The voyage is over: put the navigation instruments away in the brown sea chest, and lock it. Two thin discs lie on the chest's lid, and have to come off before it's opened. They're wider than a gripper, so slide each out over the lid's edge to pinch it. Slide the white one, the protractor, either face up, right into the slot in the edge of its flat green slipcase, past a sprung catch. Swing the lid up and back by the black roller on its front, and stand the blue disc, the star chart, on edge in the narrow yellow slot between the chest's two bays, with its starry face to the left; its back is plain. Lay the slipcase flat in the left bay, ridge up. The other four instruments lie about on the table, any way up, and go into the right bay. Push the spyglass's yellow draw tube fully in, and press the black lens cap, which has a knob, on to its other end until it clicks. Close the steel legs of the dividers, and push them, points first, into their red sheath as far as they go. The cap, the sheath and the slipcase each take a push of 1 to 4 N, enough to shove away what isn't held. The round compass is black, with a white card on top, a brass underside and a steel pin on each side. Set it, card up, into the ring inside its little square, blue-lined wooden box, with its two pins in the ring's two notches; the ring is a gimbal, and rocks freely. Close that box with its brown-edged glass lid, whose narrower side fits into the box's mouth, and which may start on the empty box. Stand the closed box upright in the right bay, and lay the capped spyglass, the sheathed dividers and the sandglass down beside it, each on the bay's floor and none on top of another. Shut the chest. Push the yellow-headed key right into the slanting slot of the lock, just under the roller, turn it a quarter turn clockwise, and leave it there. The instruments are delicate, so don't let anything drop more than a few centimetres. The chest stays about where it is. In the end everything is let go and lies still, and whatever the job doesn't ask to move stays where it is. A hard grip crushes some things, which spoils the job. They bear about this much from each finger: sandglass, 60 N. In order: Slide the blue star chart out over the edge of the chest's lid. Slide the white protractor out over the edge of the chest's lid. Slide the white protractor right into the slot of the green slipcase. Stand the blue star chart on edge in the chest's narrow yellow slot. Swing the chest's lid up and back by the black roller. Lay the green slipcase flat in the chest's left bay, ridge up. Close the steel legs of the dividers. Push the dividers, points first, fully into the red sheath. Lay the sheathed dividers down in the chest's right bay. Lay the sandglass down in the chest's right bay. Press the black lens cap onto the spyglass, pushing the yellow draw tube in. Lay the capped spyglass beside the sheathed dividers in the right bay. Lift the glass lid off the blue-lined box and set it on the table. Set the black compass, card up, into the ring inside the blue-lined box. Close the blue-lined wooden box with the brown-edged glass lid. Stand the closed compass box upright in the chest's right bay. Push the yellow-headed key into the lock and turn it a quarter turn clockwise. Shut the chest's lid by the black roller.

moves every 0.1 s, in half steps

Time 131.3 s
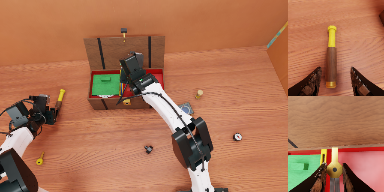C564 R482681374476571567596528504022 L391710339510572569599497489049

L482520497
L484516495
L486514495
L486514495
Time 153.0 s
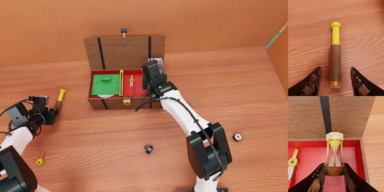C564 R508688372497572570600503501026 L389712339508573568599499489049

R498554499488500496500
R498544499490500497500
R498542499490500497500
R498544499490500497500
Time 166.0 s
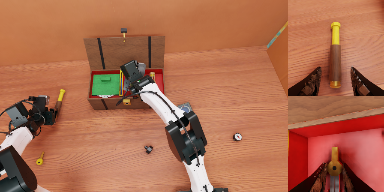C564 R486699371487583554598519494022 L389712339508573568599499489049

R481498518
R481498518
R480498520
R481498518
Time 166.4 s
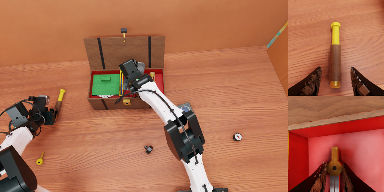C564 R486699371488584552598518494022 L389712339508573568599499489049

R485498516
R486498515
R486498515
R490498510
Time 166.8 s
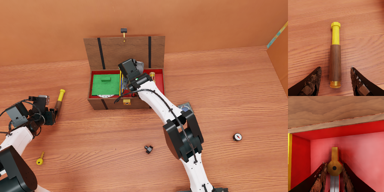C564 R485699372488584553598518494022 L389712339508573568599499489049

R492498507
R496498505
R496498505
hold
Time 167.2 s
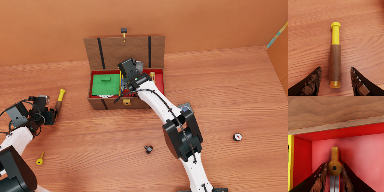C564 R484699373487584553598518495022 L389712339508573568599499489049

hold
hold
hold
R500500500500500500514
R500500500500500500512
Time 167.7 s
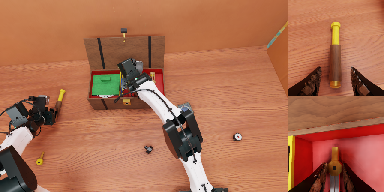C564 R484699373487583554598519495028 L389712339508573568599499489049

R500500500500500500510
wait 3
R500462503506500505500
R501426506514500508500
R501410506517500510500
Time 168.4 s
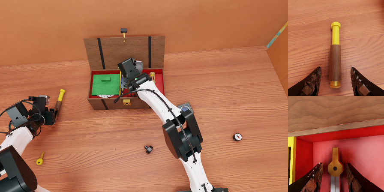C564 R484699373487583554598519495034 L389712339508573568599499489049

R502394504519500512500
R504384491516496509500
R506384479511492506500
R510392453501482498505
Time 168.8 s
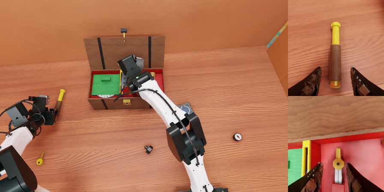C564 R484690372485582556598521496034 L389712339508573568599499489049

R512400434496472492505
R507412443498472493500
R504420438496468492500
R508432426491464488500
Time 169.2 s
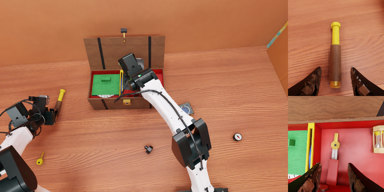C564 R486684364485586548599515504038 L389712339508573568599499489049

R506442442493470492500
R504442441495468494508
R509448427492464491508
R514456411487460488508
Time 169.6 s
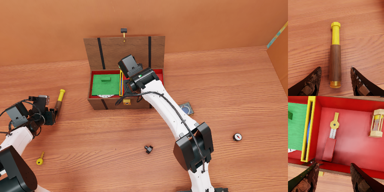C564 R489682352488593535598506518046 L389712339508573568599499489049

R513462405485456486505
R511472431490466490500
R515488429486466489500
R521500418481466486500
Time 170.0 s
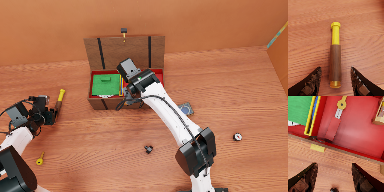C564 R490681341491597524595501532050 L389712339508573568599499489049

R518496429486470489500
R515494426487468490508
R519498417484466488508
R518496429487472490500
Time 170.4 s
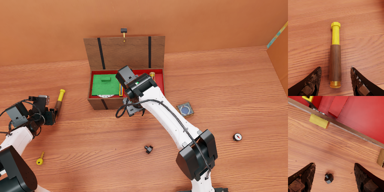C564 R492684331496599514589497545057 L389712339508573568599499489049

R518502429484470491500
R524510418481468488500
R522506427484472491500
R520510426484470491505
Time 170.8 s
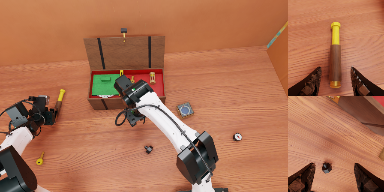C564 R493689322502600505583496556058 L389712339508573568599499489049

R524516421481468488505
R522512427483472490500
R522520427483470490500
R525526426483472490500
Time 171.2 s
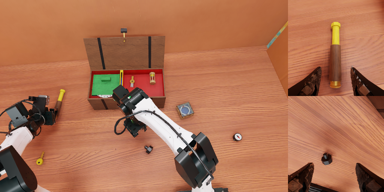C564 R495694312510599496575495566062 L389712339508573568599499489049

R525528426483472490500
R522526437486474492500
R521520448489478494500
R518514459491482496500
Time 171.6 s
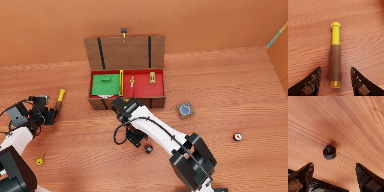C564 R497701303518598488567496574062 L389712339508573568599499489049

R516508465491486498500
R513506470493488500500
R514506471493488500500
R513504472496488499500
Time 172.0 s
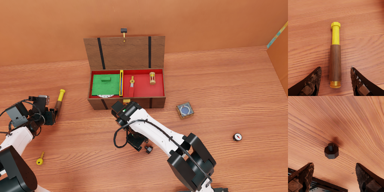C564 R498704301521597487564497577062 L389712339508573568599499489049

R513504472494490498500
R515504474494490498500
R515506474493490500500
R514504478494492501500
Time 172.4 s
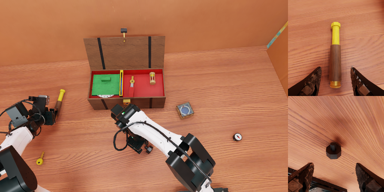C564 R498705299522597486562497579062 L389712339508573568599499489049

R513498482494494501500
R512496484497494500500
R512496484497494500500
R512494484497494500500
R512494484496496502500
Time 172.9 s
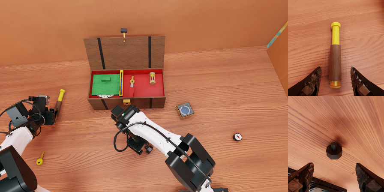C564 R499706298523596485560498580062 L389712339508573568599499489049

R507492490
R504490495
R501492496
R501498498
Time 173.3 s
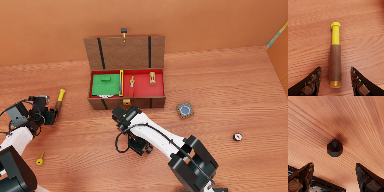C564 R499705297522597486559499581062 L389712339508573568599499489049

hold
hold
hold
hold
R507526498 L502518517
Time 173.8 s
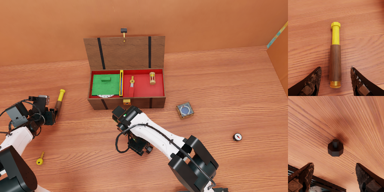C564 R499706297521597485559499581062 L389712339508573568599499489049

R512546494 L505534531
R516552492 L504544538
R512534494 L506532532
R510528497 L501518533
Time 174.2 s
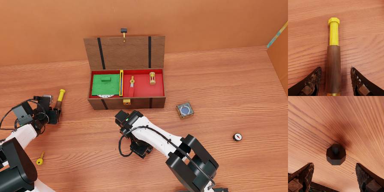C564 R501712295521597485559499581062 L390719342510573567599498489049

R508530499 L496512532
R511532498 L496516532
R511528498 L500518527
R511526498 L498514526
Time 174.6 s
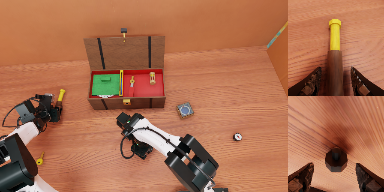C564 R502716295520597486558499581062 L389722346509573568599498489049

R510526500 L499512524
R511526498498502496500 L499510524
R511528498496504495500 L499512524500500500500
R511526498496504495500 L499510522
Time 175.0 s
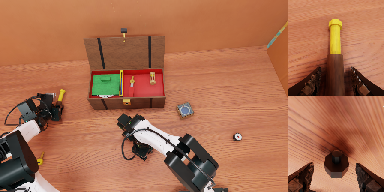C564 R502718294520597486558499581062 L389723347509573568599498489049

R510522500496502495500 L498504519
R510518500496502495500 L500502513
R509518502496504495500 L500500513
R507516500496504495500 L502500511
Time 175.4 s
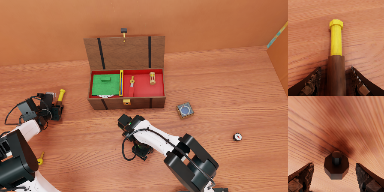C564 R502719294520597487558499581062 L389724348509573568599498489049

R507516500496502495500 L502500511
R507514500496502495500 L501500508
R504510501 L501502506
R502504501
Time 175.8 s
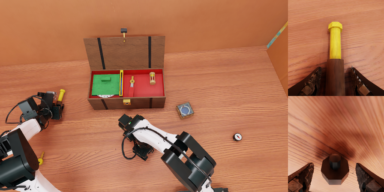C564 R503721294522596484559500581062 L390724349510573568599498489049

hold
hold
hold
hold
hold
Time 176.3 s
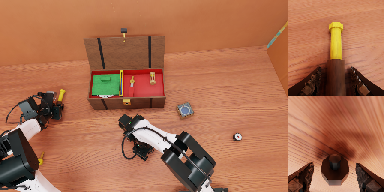C564 R503721294522596484559500581062 L389724350509573568599498489049

R499500502502500501460 L500500500500500500460
R499500502502500501460 L500500500500500500460
R499498502500500500460 L500500500500500500472
R500498500500500500466 L500498500500500500475
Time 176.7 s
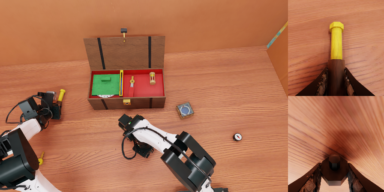C564 R503721294522596485559499581035 L389724350509573568599498489025

R499500502500500500466 L500500500500500500475
R499500502500500500466 L500500500500500500475
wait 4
R495470504503500502490 L499470502502500501490
R494442505506500505490 L498442503
R484428508512500511490 L507420488500498500490
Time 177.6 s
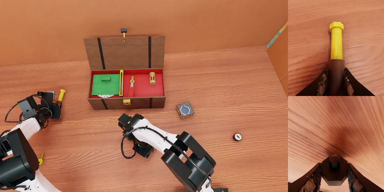C564 R504718294523596484559500581035 L390723349510575565599496489025

R472422511519498522490 L516400472498494499490
R464434511524496528490 L524400458497490498490
R464450508526496529490 L533418442492486494490
R466466502524496528490 L539446427484484488490
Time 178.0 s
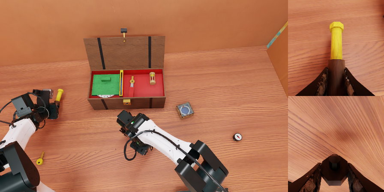C564 R498710298509599496559497581035 L394711342510578561600493494025

R473476490523496527490 L545466419476482485490
R474480488523496527490 L545468419475480484490
R478478486519496524490 L539468434482482487490
R478476486521496526490 L541468435481480486490
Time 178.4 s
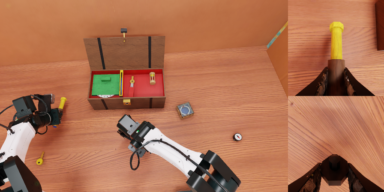C564 R493708299495599510558495582035 L402707331513586550599483504025

R472478487523494529490 L545472429475478484490
R481480486518496523490 L537478443480482487490
R481478486518496523490 L535472449481480488490
R473480490524496528490 L541472441475478484490
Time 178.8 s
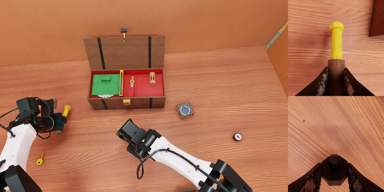C564 R488706299479595521557494582035 L410705320517592535596476516025

R467476488528494533490 L548466439472476481490
R470474487529494534490 L547458450476474482490
R473476490528496533490 L545458456476472482490
R474480491529496531490 L548464456474472481490
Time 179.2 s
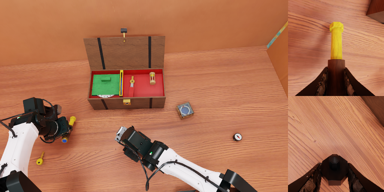C564 R481703300458583536555492583035 L419702309525595517590471532025

R474480491529496531490 L548468459473472480490
R476482489529496531490 L551470461471472479490
R477482491529498531490 L555474466472470477490
R477482491529498531490 L557480467469470475490
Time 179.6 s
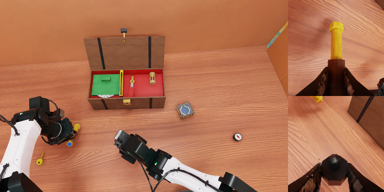C564 R474699300440564548554489583035 L426698303532595504582470549025

R479484492529498529490 L558488469466470472490
R479490492527498527490 L557492473464470471490
R479502492527498525490 L559496481464472471490
R482510491526496522490 L558498486464472471490
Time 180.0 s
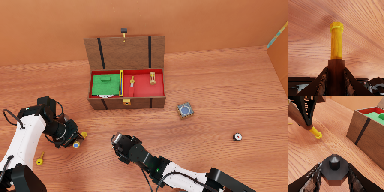C564 R468694301428541556556488582035 L434698299542590491573472563025

R483512490524496518490 L555502496466472472490
R487512490522498514490 L549502501469474475490
R488512489518498509490 L542500504474478478490
R497514490512500501490 L529496501482484484490
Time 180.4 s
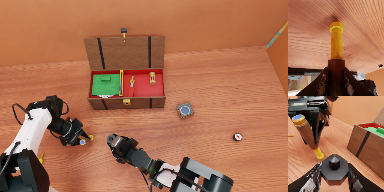C564 R463693301422521559557485581035 L441700299553583482562477575025

R499510492512500501490 L522498501490488487490
R497502490511498506490 L517500500493490490490
R494506491511498506490 L516504502493492490490
R493508490511498506490 L516508502493494490490
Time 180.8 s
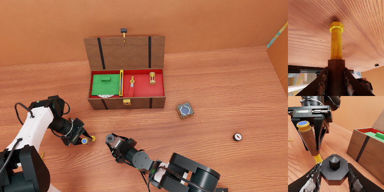C564 R462692302420512559558484580035 L442701300556580480558479579025

R491504488512498507490 L515510504493494490490
R493504490510498503490 L515506504496494492490
R494502491507500500490 L512500504498496493490
R496496492 L510496500498496493490
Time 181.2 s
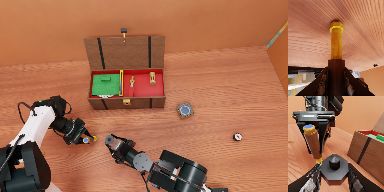C564 R461694301420508559557483580035 L443703301557579479557480580025

R498494493 L508494499498496493490
R496492495 L508494499499498494490
R496494495 L508494499499498494490
R498494496 L508494499499498494490
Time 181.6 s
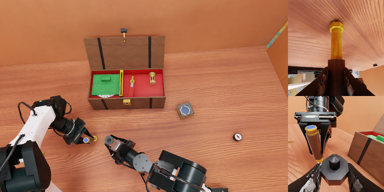C564 R461694300420507559557482580035 L443703301558579479557480580025

R500494497 L507494498
R500494500 L505496496
R500496500 L502496497
R500494500 L501498496
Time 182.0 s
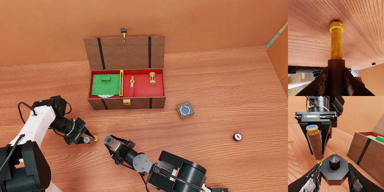C564 R461693300420507559557481580035 L444702301559578480556478580025

L501498496
hold
hold
hold
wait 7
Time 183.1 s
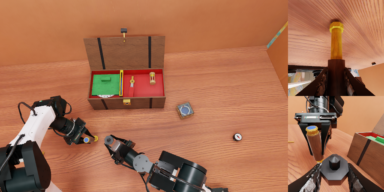C564 R461693300420507559558481580035 L444702301560578480556479580025

hold
L500506500
L499512502
L500516503
L499520504
L499524504
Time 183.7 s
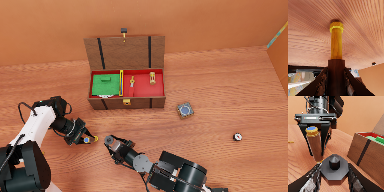C564 R461693300420507559558481580035 L444702301560578480556479580026

L499526504
L500530503
L499534504
L499534504
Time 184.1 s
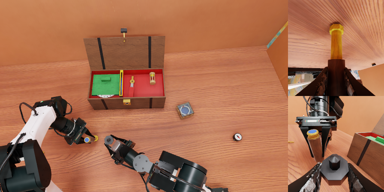C564 R461693300420507559558481580035 L444704302560578480555478580026

L499534504
L500534503
L500534503
L500536503
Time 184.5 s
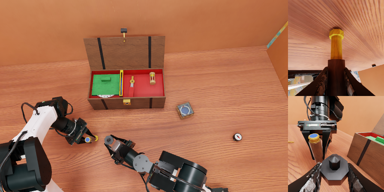C564 R461693300420507559558481580035 L444706302560578480555478580026

L500536503
L500534503
L500534503
L500536503
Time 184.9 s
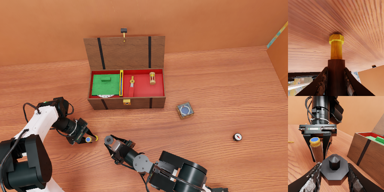C564 R461693300420507559558481580035 L444709303560578480555478580026

L500536503
L500536503
L500534503
L500534503
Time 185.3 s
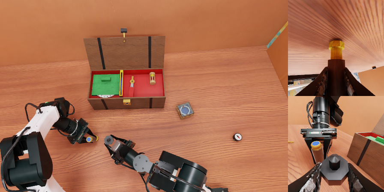C564 R461693300420507559558481580035 L443712304560578480555478580026

L500534503
L500536503
L500536503
L500536503
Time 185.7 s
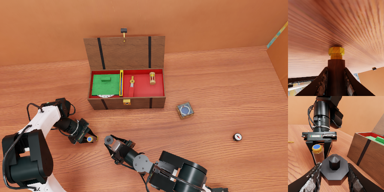C564 R461693300420507559558481580035 L443714304560578480555478580026

L500536503
L500534503
L502530501
L500524500
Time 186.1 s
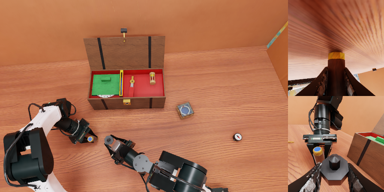C564 R461693300420507559558481580035 L443716305560578480555478580026

L500524500
L500524500
L500524500
L500524500
L500524500
L500524500
R474500501 L500524500
R449498502500500497490 L500524500
R428490504 L500524500
R425488507 L500524500
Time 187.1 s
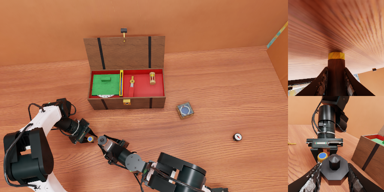C564 R454692300419508558556481581035 L443716305560578480555478581026

R432496507 L500524500
R441510509 L500524500
R452520507499504494490 L500524500
R470520507 L500524500
